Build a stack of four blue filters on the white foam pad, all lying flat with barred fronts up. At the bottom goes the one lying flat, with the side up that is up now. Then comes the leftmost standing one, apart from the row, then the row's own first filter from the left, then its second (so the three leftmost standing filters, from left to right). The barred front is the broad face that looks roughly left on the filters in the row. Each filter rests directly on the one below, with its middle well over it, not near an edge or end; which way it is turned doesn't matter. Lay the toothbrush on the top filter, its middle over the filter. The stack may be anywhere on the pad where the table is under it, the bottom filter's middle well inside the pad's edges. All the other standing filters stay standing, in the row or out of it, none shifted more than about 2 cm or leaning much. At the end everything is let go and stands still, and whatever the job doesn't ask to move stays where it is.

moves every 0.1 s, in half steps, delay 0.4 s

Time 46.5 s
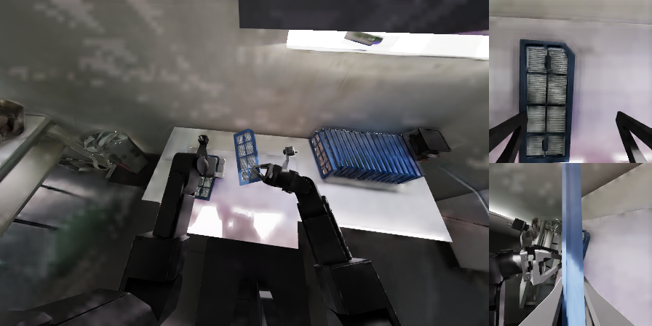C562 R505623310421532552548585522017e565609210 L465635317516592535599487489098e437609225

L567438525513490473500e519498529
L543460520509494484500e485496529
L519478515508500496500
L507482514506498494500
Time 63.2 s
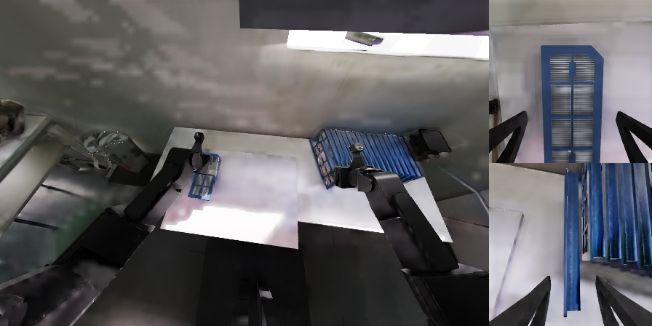C562 R583635311496582557600500508049e607594208 L456638320507594532599499483098e407595242

R494528498
R496520498
R494516500
R494514500
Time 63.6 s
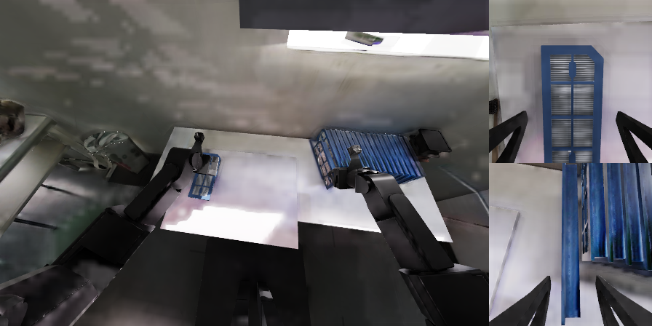C562 R584638311496582557600500508049e606594208 L456638320507594532599499483098e407595242

R494516498
R492516498
R494510498
R498504500
hold
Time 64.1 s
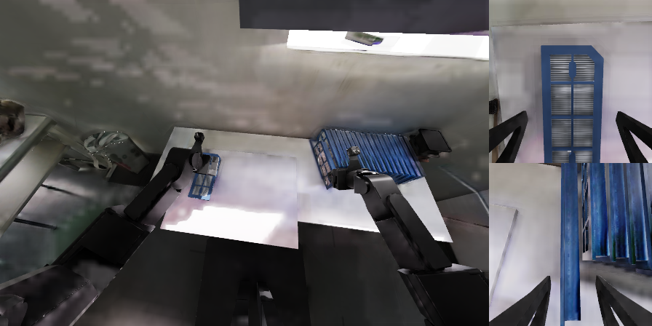C562 R584640311496583556600500507049e606594208 L456638320507594532599499483098e407595242

hold
hold
hold
hold
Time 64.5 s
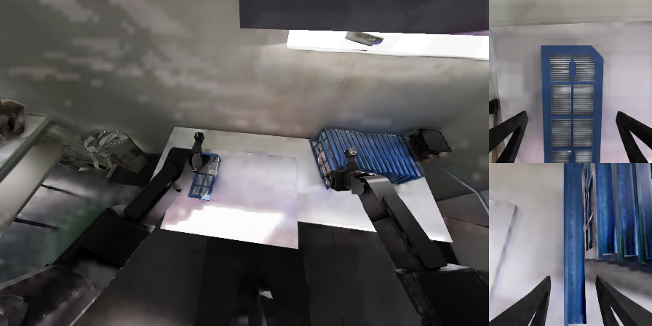C562 R583642310496583555600500507049e605595208 L456638320507594532599499483098e407595242

R500498502500500500460
R500498502500500500460
R500498500500500500466
R500500500500500500484
R500500500500500500484
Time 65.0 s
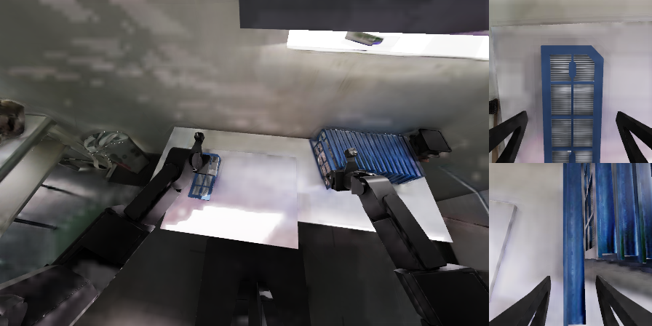C562 R583642310496583555600500507042e605595208 L456638320507594532599499483098e407595242

R500500500500500500484
R492482496 L516486503502496494500
R486466493 L532472507505494486500
R466452492502498510490 L554454510509492478500
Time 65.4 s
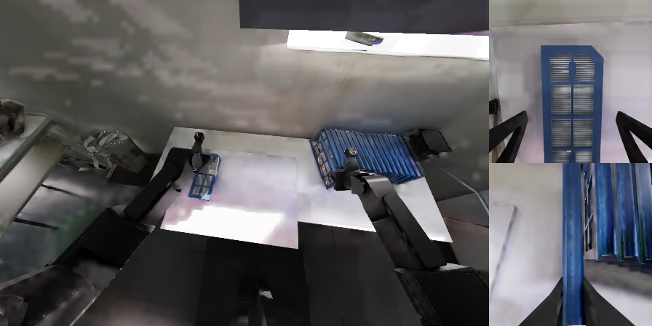C562 R583642310496583555600500507017e605595209 L456638320507594532599499483098e407595242

R446442496507496516490 L559444513511486473500
R428450497505496524490 L561440513511488473500
R422460500507496530490 L559444511509490474500e531512511
R440470501507496522490 L539456510507490482500e517504513
R440474499505496524490 L535456514509492486500
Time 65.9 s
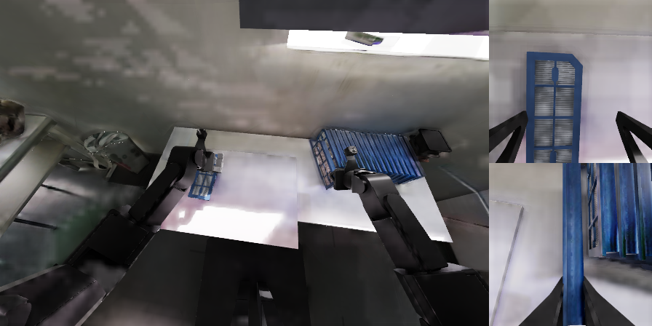C562 R580638309494584553600502507017e604595209 L463633321515592536599489488098e411597242

R430476495505496530490 L551448516511492479500
R436476497505496524490 L549452514509492480500
R434476495503496526490 L543454516509492482500
R430474497505496530490 L539456518509488482500
